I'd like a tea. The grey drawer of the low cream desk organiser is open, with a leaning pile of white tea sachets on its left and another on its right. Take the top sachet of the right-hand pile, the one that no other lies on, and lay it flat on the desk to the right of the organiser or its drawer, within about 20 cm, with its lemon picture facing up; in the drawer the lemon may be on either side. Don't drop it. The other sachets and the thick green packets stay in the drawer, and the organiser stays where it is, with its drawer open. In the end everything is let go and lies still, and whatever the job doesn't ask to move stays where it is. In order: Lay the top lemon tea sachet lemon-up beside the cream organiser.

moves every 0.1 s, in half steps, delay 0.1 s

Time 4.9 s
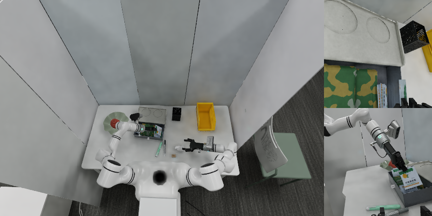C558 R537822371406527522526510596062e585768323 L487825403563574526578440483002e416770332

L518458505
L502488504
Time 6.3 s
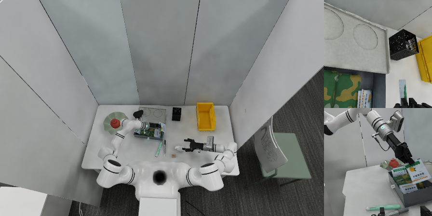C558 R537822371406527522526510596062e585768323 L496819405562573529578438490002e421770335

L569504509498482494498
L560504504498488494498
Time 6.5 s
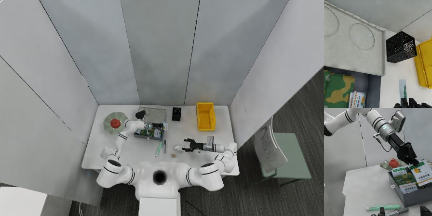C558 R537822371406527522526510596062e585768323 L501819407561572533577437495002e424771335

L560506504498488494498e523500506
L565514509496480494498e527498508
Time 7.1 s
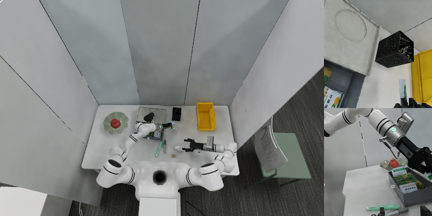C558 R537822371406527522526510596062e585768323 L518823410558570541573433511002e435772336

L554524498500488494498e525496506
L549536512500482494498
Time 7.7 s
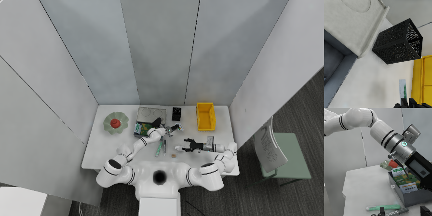C558 R537822371406527522526510596062e585768323 L531834411554569548566430527002e445771337

L518526505502488496499
L512532501497480492499
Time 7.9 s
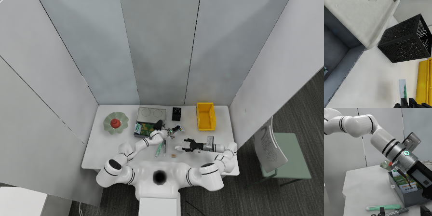C558 R537822371406527522526510596062e585768323 L533838411552568551563429531002e447770338

L508528501502490498499
L508518501
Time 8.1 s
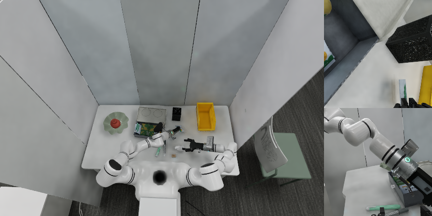C558 R537822371406527522526510596062e585768323 L533842411550568554558428537002e448768340

L502518498502504500519
L496520494500502500519
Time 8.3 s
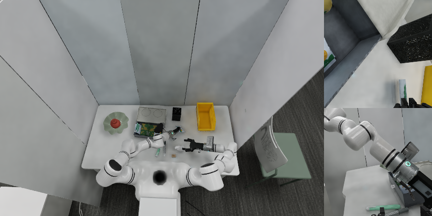C558 R537822371406527522526510596062e585768323 L534844412550567554559427535003e449767341

L494518494500500500514
L496514494
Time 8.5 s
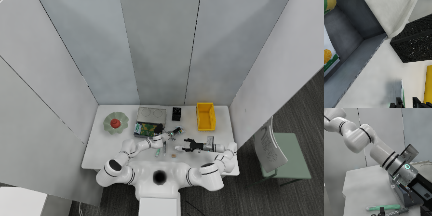C558 R537822371406527522526510596062e585768323 L533846411550567554559428536018e449767341

L498512494
L498514494
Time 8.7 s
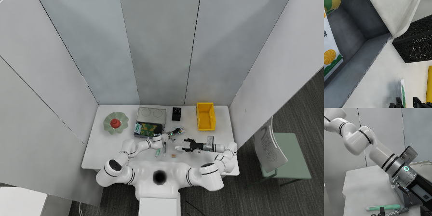C558 R537822371406527522526510596062e585768323 L533847411550567554559427535019e449767341

L498514496
L500512496
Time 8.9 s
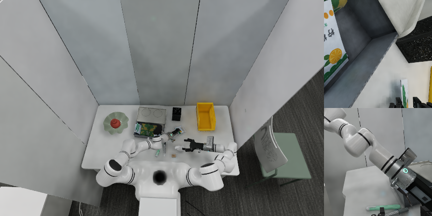C558 R537822371406527522526510596062e585768323 L532849411550567554559428536019e450767341

L502508496
L502502496
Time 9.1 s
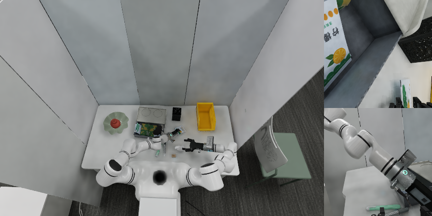C558 R537822371406527522526510596062e585768323 L531850411550567554559428536019e450766342

L504500498
L504500498
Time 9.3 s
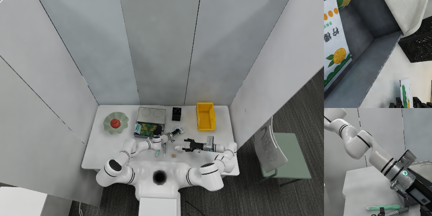C558 R537822371406527522526510596062e585768323 L532850410550567554559427535019e450766342

hold
L504500496
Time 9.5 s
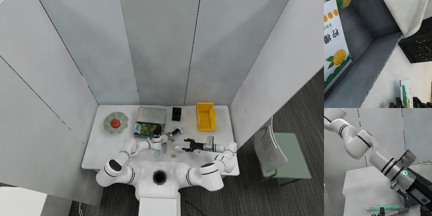C558 R537822371406527522526510596062e585768323 L531850411550567554559428535019e450766342

L504500496
hold
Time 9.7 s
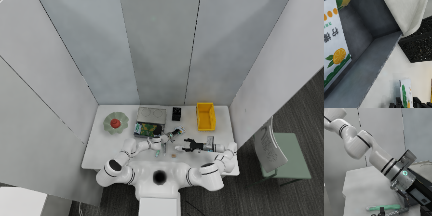C558 R537822371406527522526510596062e585768323 L532850410550567554559427535019e450766342

hold
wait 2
L496500494
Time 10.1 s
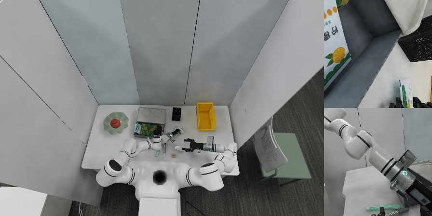C558 R537822371406527522526510596062e585768323 L532850410550567554559427535019e450766342

L491500489
L479498484
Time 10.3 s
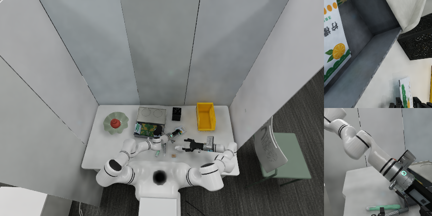C558 R537822371406527522526510596062e585768323 L532850409551567554559427535019e449767341

L468496480
L467474482500498500510
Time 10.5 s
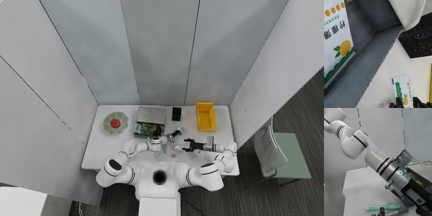C558 R537822371406527522526510596062e585768323 L531849406551567553559427534019e445768340

L465454485500496500510
L467424486500498502538
